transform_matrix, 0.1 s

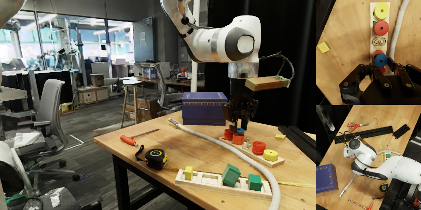R 682 41 67, 0 0 -100, -97 26 0, 36. Camera 67 -297 316, 61 76 -24, 77 -63 -4
matrix: -0.256 -0.967 -0.004 0.682 -0.967 0.256 0.000 0.041 0.001 0.004 -1.000 0.067; gripper: 0.036

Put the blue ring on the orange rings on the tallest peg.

matrix: -0.252 -0.968 -0.004 0.681 -0.968 0.252 0.001 0.041 0.000 0.004 -1.000 0.064; gripper: 0.000
